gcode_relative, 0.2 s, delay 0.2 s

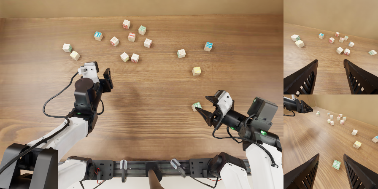R 232 -198 141, 61 63 -48, 71 -71 -2, 58. L 378 199 129, 91 -8 -40, 0 -98 20, 59. Camera 65 30 786, 31 0 -95, -2 -100 -1

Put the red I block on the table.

T1 G91 G1 X0.7 Y-1.7 Z-9.0 A-3.2 B2.1 C3.2 S57.6
T2 G91 G1 X20.3 Y-10.6 Z-4.6 A1.0 B1.4 C-1.1 S58.2
